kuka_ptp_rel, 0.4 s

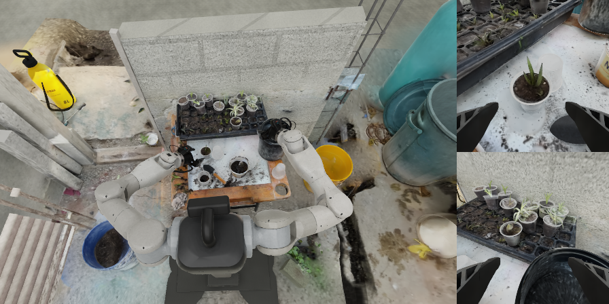R joints -54 -22 53 -96 67 33 6, 569 -290 269, 77 35 -54, 41 -91 1, 82. L joints 21 -44 11 -83 -71 12 -8, 534 83 97, 48 -59 -65, -77 -64 1, 81. Camera -151 -49 1328, 49 -3 -87, -8 -100 -1

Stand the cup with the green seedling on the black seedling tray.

R: GRIP(82.3)
L: PTP_REL {A1 0.80, A2 -0.03, A3 0.06, A4 0.24, A5 0.18, A6 -1.19, A7 0.70}
L: GRIP(82.4)
